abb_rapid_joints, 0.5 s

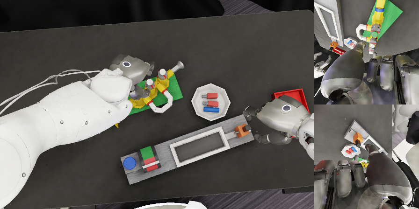R joints 146 -46 -100 115 -77 -29 5, 359 -273 143, -5 17 -98, -97 -25 1, 41, tips -52 -72 201, -49 -122 199, -28 -76 99, -8 -78 92, 10 -84 81. L joints 112 -10 -56 85 -47 -15 -16, 517 10 138, 0 -17 -99, 99 -16 3, 42, tips -47 74 201, -45 125 201, -19 77 101, 2 79 94, 19 86 84. Camera 241 7 956, 25 -2 -97, -10 -100 0
T_ROB_R: MoveAbsJ [146.4,-46.1,-99.6,114.9,-77.5,-28.7,4.9], vmax, fine, tool0;
T_ROB_R: g_MoveTo 40.9;
T_ROB_R: Set_thumb [-52.3,-72.3,200.9];
T_ROB_R: Set_index [-48.7,-121.6,198.6];
T_ROB_R: Set_middle [-27.8,-76.2,99.2];
T_ROB_R: Set_ring [-7.8,-78.0,92.4];
T_ROB_R: Set_little [10.2,-84.1,81.3];
T_ROB_L: MoveAbsJ [112.5,-9.8,-55.9,84.5,-47.3,-15.2,-16.2], vmax, fine, tool0;
T_ROB_L: g_MoveTo 42.1;
T_ROB_L: Set_thumb [-47.2,73.9,200.7];
T_ROB_L: Set_index [-44.6,124.9,200.9];
T_ROB_L: Set_middle [-18.6,77.5,101.1];
T_ROB_L: Set_ring [1.5,79.4,94.4];
T_ROB_L: Set_little [19.5,85.8,83.7];

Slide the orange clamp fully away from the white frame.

T_ROB_R: MoveAbsJ [165.4,-34.3,-119.5,118.8,-65.3,-33.5,23.7], vmax, fine, tool0;
T_ROB_R: g_MoveTo 43.7;
T_ROB_R: Set_thumb [-52.2,-72.7,200.8];
T_ROB_R: Set_index [-48.5,-121.1,198.6];
T_ROB_L: MoveAbsJ [128.1,-21.2,-58.9,99.7,-48.4,-12.0,-14.6], vmax, fine, tool0;
T_ROB_L: g_MoveTo 44.4;
T_ROB_L: Set_thumb [-47.1,74.2,200.7];
T_ROB_L: Set_index [-44.5,124.7,200.9];
